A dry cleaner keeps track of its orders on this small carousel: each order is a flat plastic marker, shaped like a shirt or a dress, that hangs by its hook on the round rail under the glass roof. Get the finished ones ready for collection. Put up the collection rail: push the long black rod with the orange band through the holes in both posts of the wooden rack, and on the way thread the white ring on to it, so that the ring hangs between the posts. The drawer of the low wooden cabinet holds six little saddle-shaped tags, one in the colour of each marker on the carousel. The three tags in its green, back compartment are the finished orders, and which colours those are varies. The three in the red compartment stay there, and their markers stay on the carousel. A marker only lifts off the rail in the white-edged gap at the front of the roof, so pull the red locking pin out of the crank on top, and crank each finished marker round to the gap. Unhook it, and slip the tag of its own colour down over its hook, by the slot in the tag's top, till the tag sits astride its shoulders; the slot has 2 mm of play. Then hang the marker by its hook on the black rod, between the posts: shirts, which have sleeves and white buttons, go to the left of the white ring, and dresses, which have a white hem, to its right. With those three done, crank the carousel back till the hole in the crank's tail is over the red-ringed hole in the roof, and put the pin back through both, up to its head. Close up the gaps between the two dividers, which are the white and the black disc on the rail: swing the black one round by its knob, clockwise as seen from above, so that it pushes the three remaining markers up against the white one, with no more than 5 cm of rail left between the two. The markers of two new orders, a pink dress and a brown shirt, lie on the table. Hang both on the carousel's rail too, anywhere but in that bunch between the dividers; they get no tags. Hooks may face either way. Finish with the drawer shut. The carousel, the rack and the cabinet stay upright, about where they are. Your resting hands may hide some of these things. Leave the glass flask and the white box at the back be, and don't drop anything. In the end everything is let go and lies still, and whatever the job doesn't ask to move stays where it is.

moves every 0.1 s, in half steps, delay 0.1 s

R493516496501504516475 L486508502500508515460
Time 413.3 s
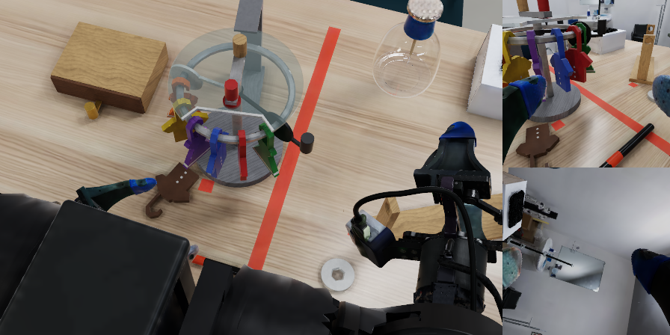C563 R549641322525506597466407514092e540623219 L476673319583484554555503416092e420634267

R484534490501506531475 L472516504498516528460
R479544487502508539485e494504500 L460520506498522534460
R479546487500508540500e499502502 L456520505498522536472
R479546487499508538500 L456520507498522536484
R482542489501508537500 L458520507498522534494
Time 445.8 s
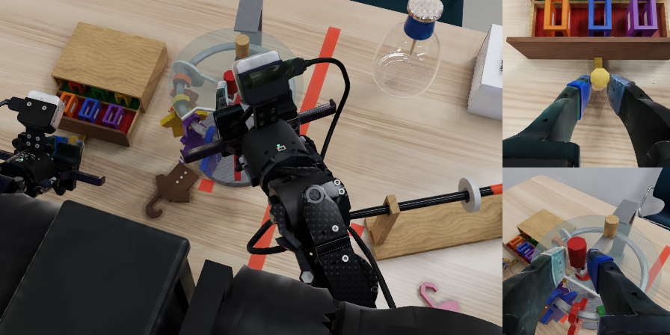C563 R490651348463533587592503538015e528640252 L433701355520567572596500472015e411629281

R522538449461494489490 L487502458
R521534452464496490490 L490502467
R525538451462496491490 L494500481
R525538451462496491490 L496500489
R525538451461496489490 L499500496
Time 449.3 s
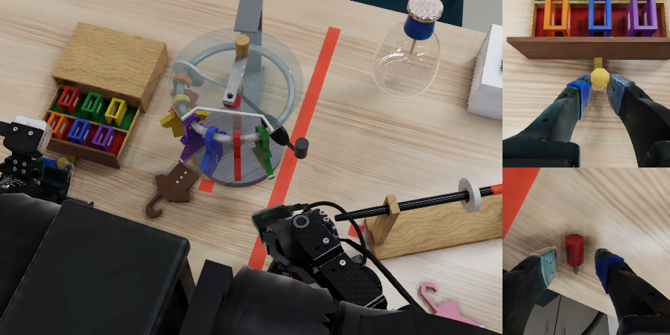C563 R510705297502600494593500537029e538637257 L431701348520567572596501472015e408627276

hold
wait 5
R501470502 L500500500500500500519
R500440500 L500500500500500500519
R502444501 L500500500500500500516
R507472502
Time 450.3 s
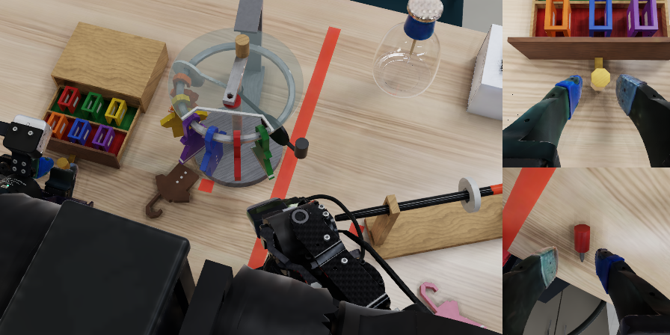C563 R508698297501600494593501538030e539637257 L430701348520567572596501472031e407626276

R509492501
R510500497 L500474500
R508500500 L500452500
R508500500e519490515 L500446500502500499500
R508500500e522488518 L499470496
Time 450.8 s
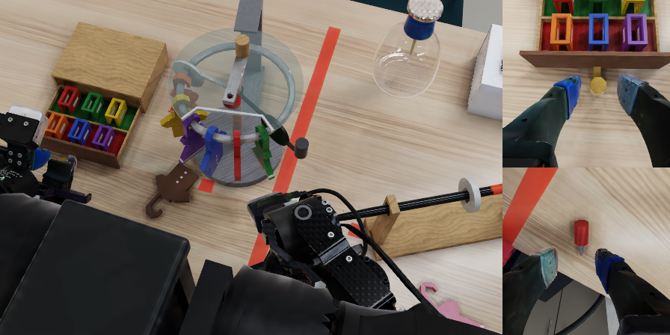C563 R508696298501600494593501537030e540636257 L431695349520566572596500473032e405624275

R508500500 L501482502502502499500
L502484512504500499500
L505480517506500498500
Re516490518 L505482515
Re519488519 L504484513504500499500
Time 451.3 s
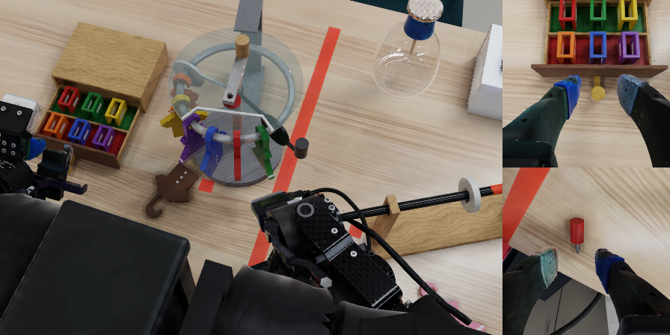C563 R509696298502600494593500537030e542635259 L431691350521564574596501472032e403621275

R505500503 L504486513
L504486513506500498500
L505484515
Re514488519 L504488511
Re514490519 L505490509
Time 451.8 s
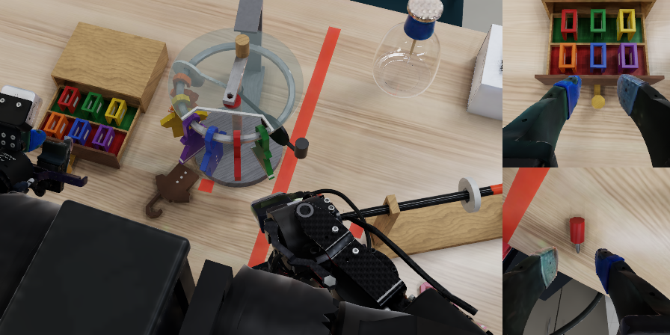C563 R509696297502600494593501537030e544634261 L431688352521563575596501472032e402621275

R503498503 L502494506
L501496504
L501498504
L501498504
hold
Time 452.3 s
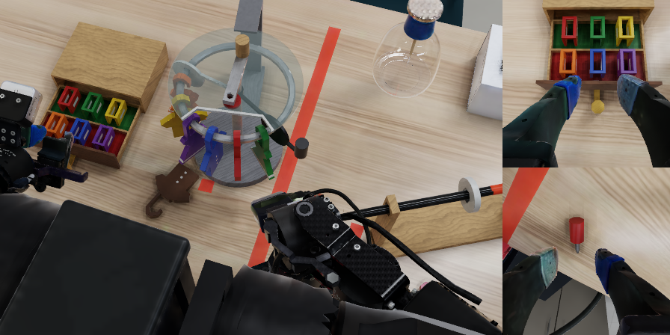C563 R509696298502600494593500537030e546633262 L432687353521562576596501472032e402621275

hold
hold
hold
R495496510509502501492 L496502528498500501491
R489492520520506504492 L493504559496500501491
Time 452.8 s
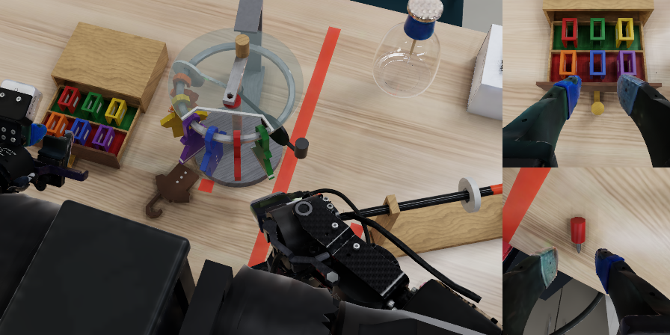C563 R509696298502600495593500537028e546632262 L432687354521562575596501472031e403621277

R487490521523506506495 L490500576499498502494
R486490515523506506500 L494498581498498501500
R484490522525506507500 L497500580496500501500
R486492517521504506500 L497498572
R486490521525506507500 L501506556502500499500
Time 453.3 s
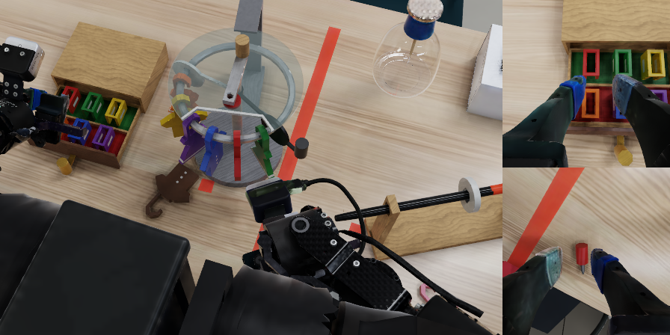C563 R506693304497599516595498532022e546633259 L428689370519566572596501473024e407625287

R483486526530508508500 L502526539
R479484527532508509500e480512456 L505522522
R480484529534508508500e473514452 L509508510
R474486525533510511500 L507498504
R470484526531508513500 L506500498
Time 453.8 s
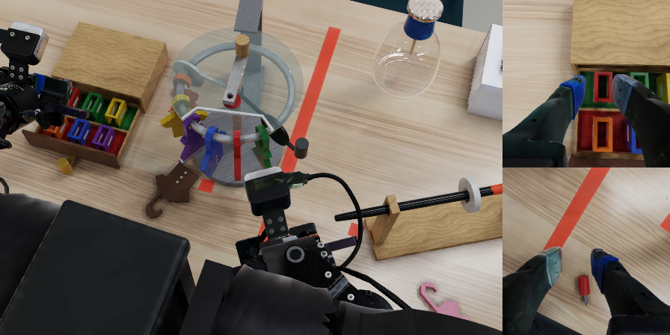C563 R502689313494590544597495525022e544634251 L428692376519567572597501474024e412627293

R475484528533508511500 L504502499
R478484530534510508500e459512460 L501502498
R477488528532510509500e451514456 L503502497
R476490524531510512500
R480490523530508510500
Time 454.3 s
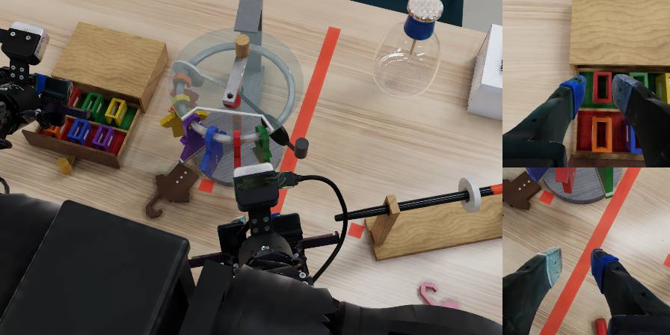C563 R496684322490571570599497516022e536637244 L428692376519567572596501474024e413627293

R483492520525506507500
R488496516518506505500e461506481
R492502515509504503500e460506485
R493508511503504503500
R495506512503502503500
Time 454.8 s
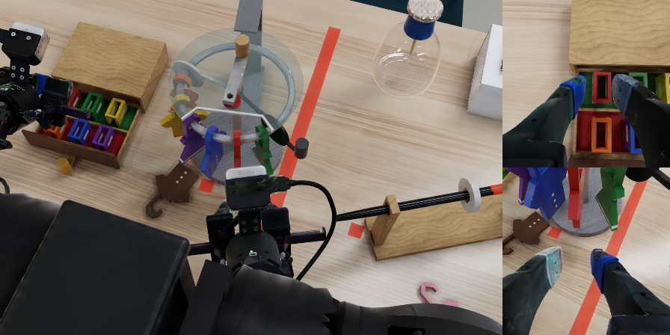C563 R493681327491556582599499512022e529638241 L428692376519567572596501473024e413627293

R493504512505502503500
R495504512
R496504516502502501500
R498502513e481502500
R498502507e484502496
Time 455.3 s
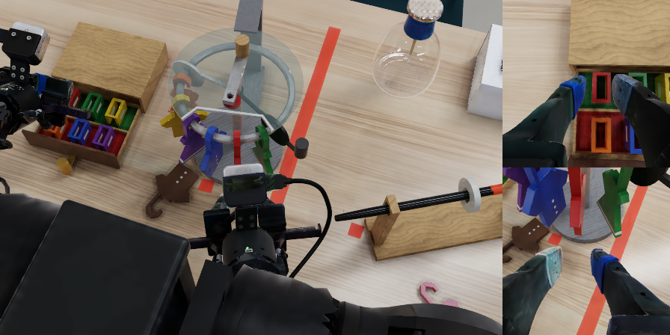C563 R493682330491553584599499511022e527639242 L428692376519566572596501473024e413627293

hold
R496506495
R496504495
R496504495
hold
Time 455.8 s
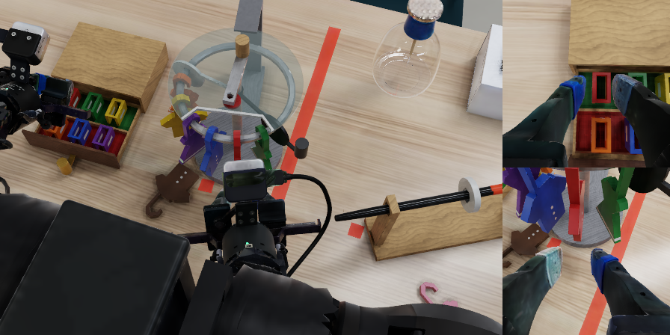C563 R492682331491553584599500510022e525639242 L428692376519566572596501473024e413627293

hold
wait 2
R500506513 L504512501
R497512526 L506520500498502501500
R499510532 L508526498
R501502525 L503512503
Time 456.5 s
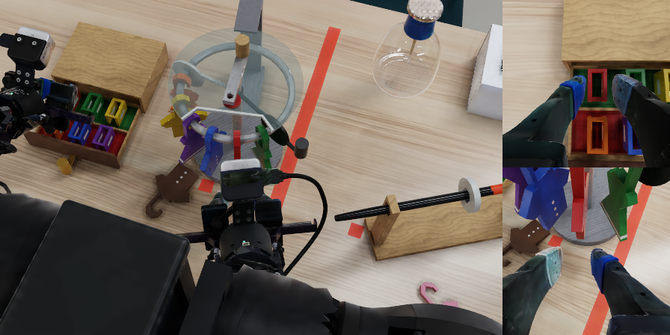C563 R492684332491554584599500511022e524640244 L429695375520567571596501472024e414628294

R501502518 L501510504
R499504517 L501512502
R500502521 L499514502
R500502521 L501514502
R502502520 L501512502
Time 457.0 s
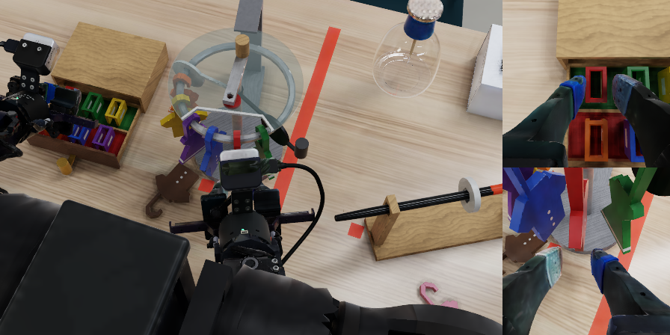C563 R491686336491554584599500511022e522640247 L430698376520567571596501472024e417629296

R500502521 L501512502
R500500515 L501508502
R501496510
R502496506e511500509
R502496506502502501478e511500509 L498500501500500500475
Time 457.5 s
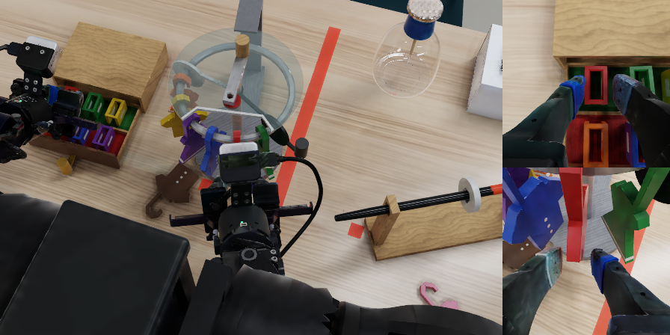C563 R491687338491554584599501510022e521640250 L430699376520567571596501472024e418630297

R502494506504500499478 L498502499500500500475
R507498502501500498490 L498500501500500500482
R504500501501500498493 L498500501500500500482
R502500501502500499493 L500500500500500500482
R501498502500500500493
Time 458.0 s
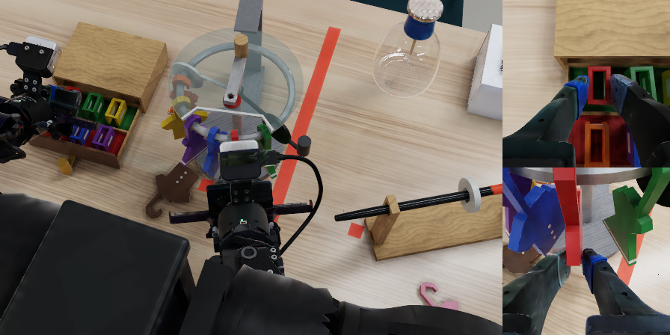C563 R491686339491553584599501510008e522640251 L430699376520567572596501472019e418630297

hold
hold
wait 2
R500492500 L500472500
R500484500 L500442500
R498478501 L509428489506510500490
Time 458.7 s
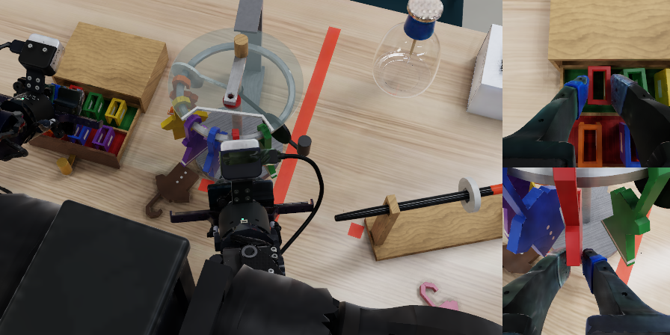C563 R491686339492553584600500510008e523640250 L432696376521567571596500471019e417629296

R498478501 L510436470507518504490
R500486473 L527458452509530503490
R502494445 L534472441511536503490
R498500453 L519490459505524503490
R500500465502486493493 L521490458505524503490
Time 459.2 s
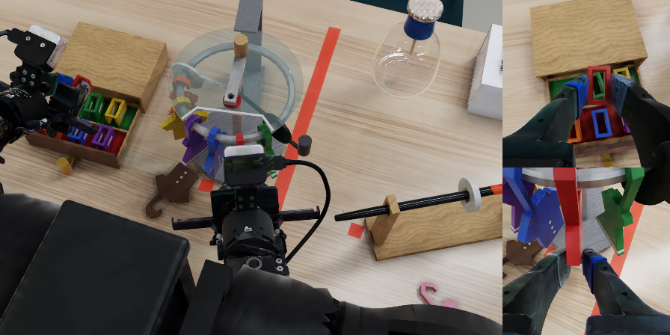C563 R492683334492554584600500509008e526640246 L438684369535561571589504454019e406623288

R508494470506474486493 L533480452511530503490
R508498477505482490493 L528486460507524502490
R504500480503480491493e520492483 L525490459505524503490
R500496481506472486493 L534480454511532503490
R510500486503482489493 L528486462507524502490
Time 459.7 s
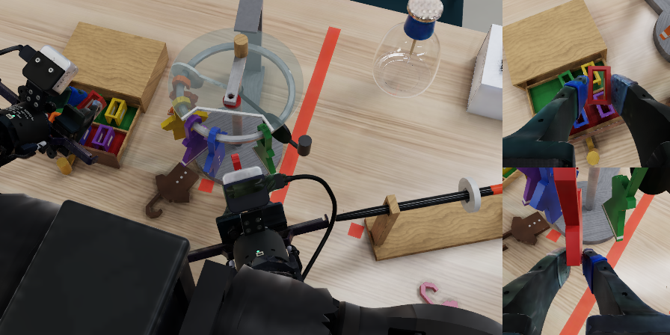C563 R494682328483552584596490526008e532638242 L446680360549556567577510436019e402619285

R509500487503482489493 L525490459505524503490
R504496484506472486493 L536480453511532503490
R507496488505480488493 L527486465507524502490
R507494489505480488493 L526486463507524502490
R504494486506472486493 L536480453511532503490
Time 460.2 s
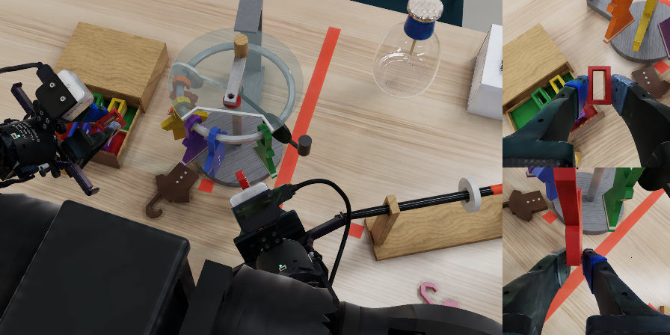C563 R497683325475552581588478542008e540635241 L453676351562552559561516422019e399615284

R507498489505480488493 L528486462506524500490
R505496490505480488493 L526486463506524500490
R502494485506470486493 L536478453511532503490
R507496489505480490493 L529484464507524502490
R507496489505480488493 L529484464507524502490
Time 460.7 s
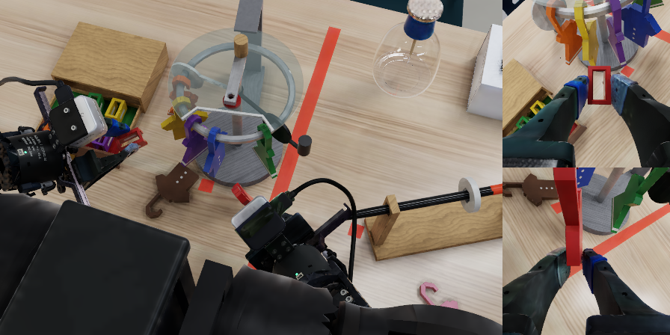C563 R499682322465553577575467557008e547631242 L462671341574548547541524412019e397612284

R504496484506472486493 L536480453511532501490
R507498488503480489493 L529482464508524500490
R507498488503480489493 L527484465509524501490
R504496484506470486493 L538478453511532503490
R507498489505478488493 L529482466508524500490
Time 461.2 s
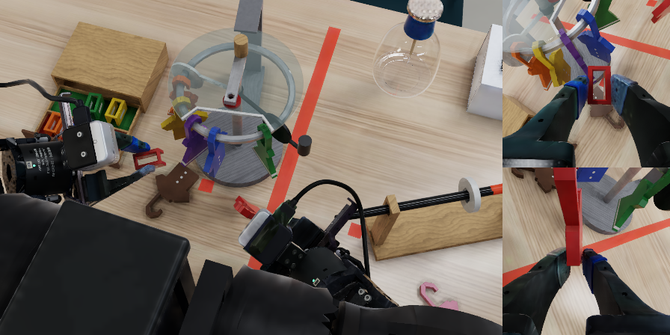C563 R501682319457555572559457568008e552628242 L469668332582547533520531407019e396610285

R507496489503480489493 L530480468508524500490
R503496482504472486493 L537478457511532501490
R505498488505480490493 L548470446515540500490
R498498494501492498493 L549468447516540499490
R493500496 L530478470510524499490
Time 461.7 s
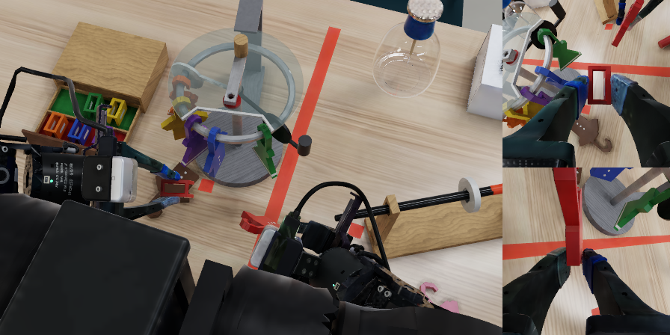C563 R504681317452557566543449575008e557624244 L479663320588545513494539408019e396609286

R495500497 L530478470510522499490
R497500497 L536478462511528501490
R497500497 L532480467508524500490
R497500497 L527480479508518498490
L524484476508520500490
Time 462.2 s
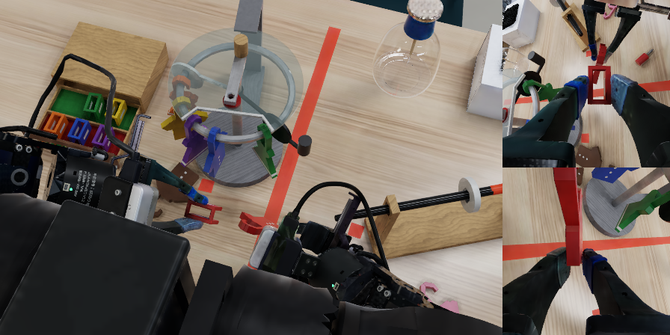C563 R503681316451558566542450575008e557624244 L486659311589545498475546415019e398611288

L526482475508520500490
L523486480508516500490
L517488488506510498490
L515496493503506497490
L513504496502506499490
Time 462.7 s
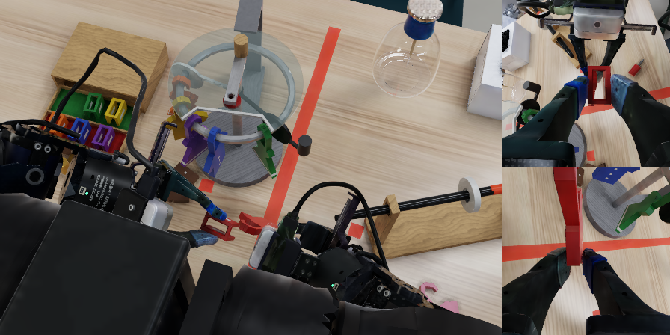C563 R503681316451557566542450576008e557624244 L490656306588546488464550421019e399613290

L515506495502506499490
L515506500504506499490e510508518
L515508500502506499490e510504520
L510506505
L506500506
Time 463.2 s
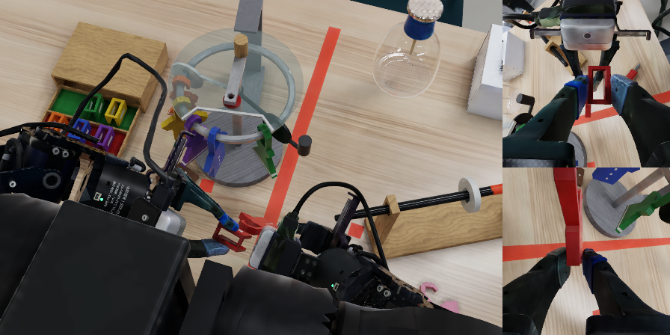C563 R503681316451557565542450576008e557624244 L493658304587546484459550424019e401615292

L503498503
hold
hold
L500500508502500501490
L500502513
L500502515
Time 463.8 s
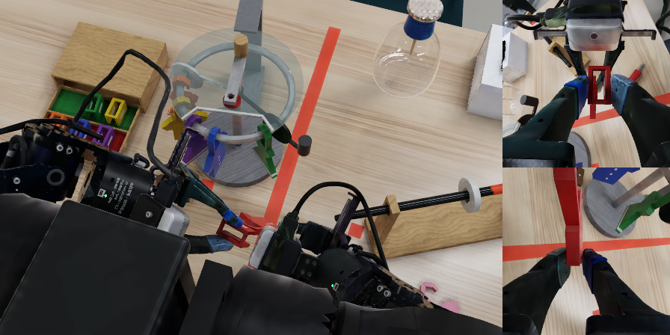C563 R503681316451557565542450576008e557624244 L494658305587546484459551425019e402616293

L502506512
L505508509
L504506505e504498511
Le501494510
hold
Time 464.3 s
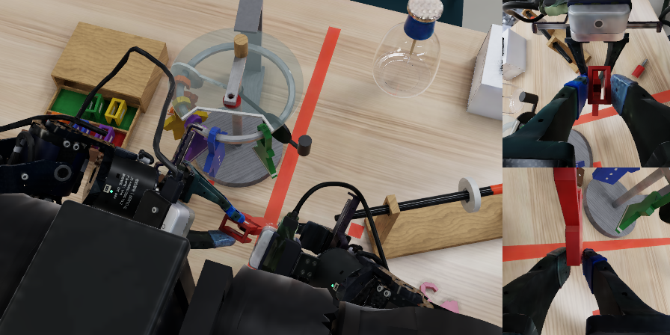C563 R503681316451557565542450576008e557624244 L495660307587547484459551425019e403617294

L497500505
hold
hold
hold
hold
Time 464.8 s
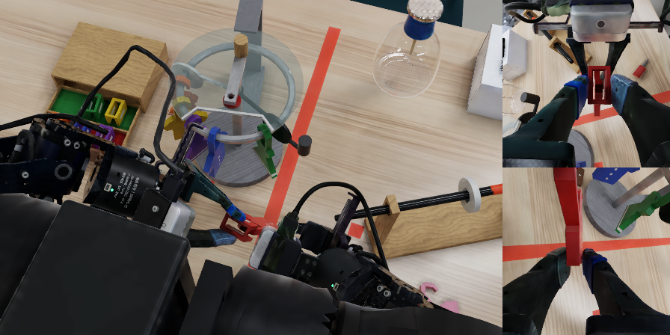C563 R503681316451557565542450576008e557624244 L495660307587547484459552425019e403617295

hold
L502504499500498500490
L503506497
L506512498
L507518502
L508524506
R494494502 L509526508
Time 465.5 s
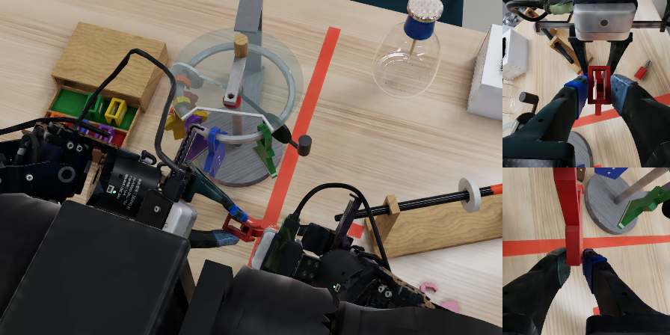C563 R504682316452559565541450576008e557624244 L496661308588545485460551424019e404618295

R490492503 L508528512
R484488503504498505493 L507530515504498505490e513508515
R480486504504498507493 L507532515506498506490e513506515
R476482503505496511493 L505534517507498508490
R472478504506494513493 L506538519507498508490
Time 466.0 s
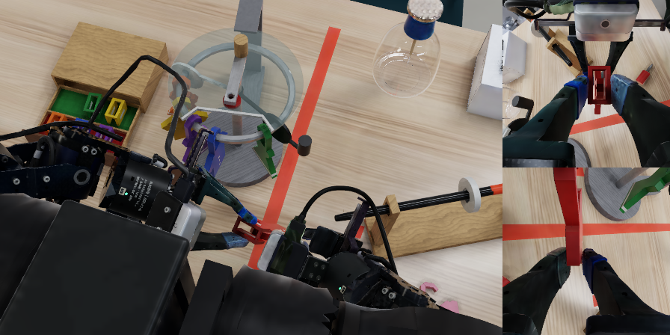C563 R508685316457563565540449576008e557624243 L498664308589543483461551423019e407620297

R466474504506494513493 L504542520507496508490
R459472504507492515493 L500542521507496510490
R453468504508492519493 L498542521508496512490
R449466503508490520493 L499544523510496514490
R446464502510490520493 L497546524510494514490
